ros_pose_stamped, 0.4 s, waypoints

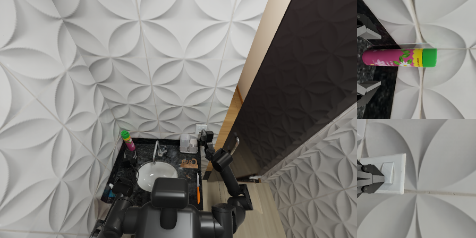R 592 -196 288, 97 13 -21, 14 -99 0, 0. L 454 379 136, 93 34 -13, 34 -94 1, 78. Camera -55 -49 1187, 65 4 -76, 6 -100 -1
right_pose: {position: {x: 0.5921, y: -0.1963, z: 0.2877}, orientation: {x: -0.775, y: -0.054, z: -0.628, w: 0.043}}
right_gripper: {position: 0.0000}
left_pose: {position: {x: 0.4541, y: 0.3790, z: 0.1361}, orientation: {x: -0.741, y: -0.132, z: -0.648, w: 0.112}}
left_gripper: {position: 0.0779}

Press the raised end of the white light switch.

right_pose: {position: {x: 0.5965, y: -0.1963, z: 0.2880}, orientation: {x: -0.777, y: -0.057, z: -0.625, w: 0.045}}
left_pose: {position: {x: 0.4541, y: 0.3791, z: 0.1362}, orientation: {x: -0.741, y: -0.133, z: -0.648, w: 0.116}}
left_gripper: {position: 0.0788}
